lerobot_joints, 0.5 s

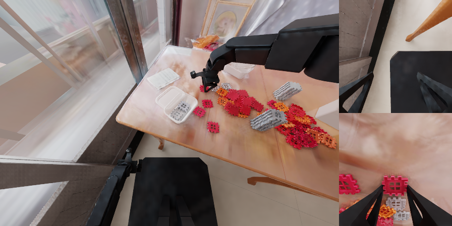R joints -84 28 109 -62 -67 50 55, 632 -187 14, 0 0 -100, 100 0 0, 52. L joints -30 -8 3 88 8 -3 -41, 251 265 -295, 30 0 -95, -1 -100 0, 99. Torso joints 120. Base. Camera 219 24 422, 50 0 -86, 0 -100 0
{"right_j1.pos": -84.2, "right_j2.pos": 27.6, "right_j3.pos": 109.1, "right_j4.pos": -61.8, "right_j5.pos": -67.0, "right_j6.pos": 50.5, "right_j7.pos": 54.8, "right_grip.pos": 52, "left_j1.pos": -30.2, "left_j2.pos": -8.4, "left_j3.pos": 2.6, "left_j4.pos": 87.7, "left_j5.pos": 7.9, "left_j6.pos": -3.2, "left_j7.pos": -40.6, "left_grip.pos": 99, "t1.pos": 120.0, "forward.pos": 0.0, "left.pos": 0.0, "turn_left.pos": 0.0}

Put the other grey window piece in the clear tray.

{"right_j1.pos": -84.0, "right_j2.pos": 27.6, "right_j3.pos": 109.0, "right_j4.pos": -61.9, "right_j5.pos": -67.0, "right_j6.pos": 50.1, "right_j7.pos": 55.0, "right_grip.pos": 67, "left_j1.pos": -30.2, "left_j2.pos": -8.4, "left_j3.pos": 2.6, "left_j4.pos": 87.7, "left_j5.pos": 7.9, "left_j6.pos": -3.2, "left_j7.pos": -40.6, "left_grip.pos": 99, "t1.pos": 120.0, "forward.pos": 0.0, "left.pos": 0.0, "turn_left.pos": 0.0}
